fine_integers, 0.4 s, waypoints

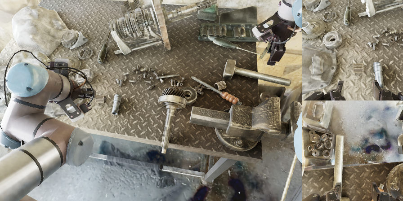R 681 -238 185, -4 -5 -100, -99 11 4, 56. L 426 399 158, 44 6 -90, 13 -99 0, 54. Camera 78 30 781, 50 17 -85, 21 -98 -7
68072,-23809,18535,20543,-22882,180,5571,42616,39864,15845,-30284,-2035,-7003,5429

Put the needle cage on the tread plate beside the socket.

done
